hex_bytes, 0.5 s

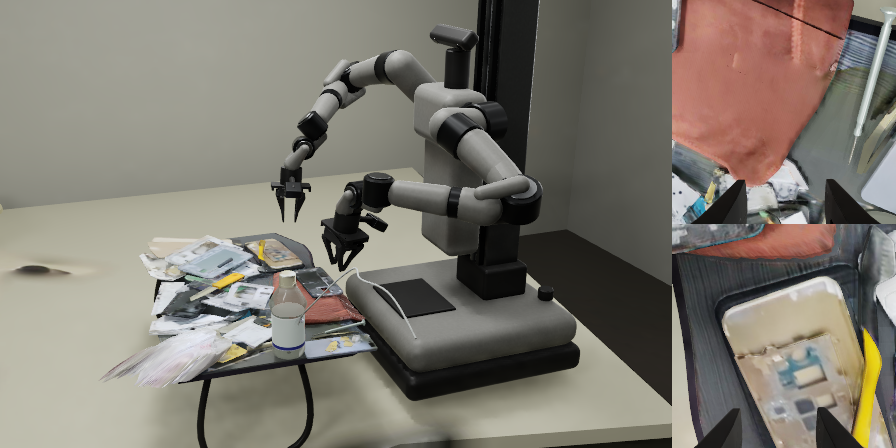R -123 700 1966, -5 99 -14, -99 -7 -12, 28. L 6 693 1643, -16 98 12, 57 19 -80, 30. Camera 840, 0 34 94, 100 0 0

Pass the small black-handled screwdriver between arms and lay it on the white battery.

8B2D8E9D0598ACAD7EBD35333CB96BCC1588196B11
